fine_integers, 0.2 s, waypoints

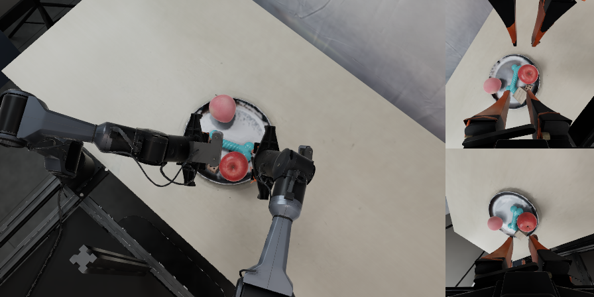R 296 -66 185, 7 40 -91, -77 -55 -31, 31. L 239 34 183, 49 -22 -85, -78 -55 -30, 31. Camera 37 -187 1177, 22 19 -96, 66 -75 0
29573,-6599,18500,-24576,11948,1541,3104,23922,3407,18261,-25849,14645,-8538,3150

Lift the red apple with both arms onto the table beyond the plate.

28719,-9032,15962,-22197,16079,2311,3082,24850,5684,16068,-24338,19473,-7383,3125
